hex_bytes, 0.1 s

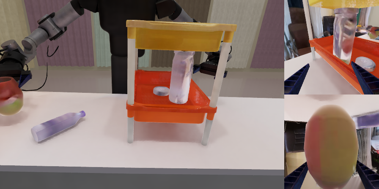R -523 260 621, 33 35 -88, 94 0 35, 101. L 306 228 793, -60 3 -80, -80 -5 60, 100. Camera 412, 2 40 92, 100 -4 0

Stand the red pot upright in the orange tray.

8008008008008008006BD80080080080080080007F
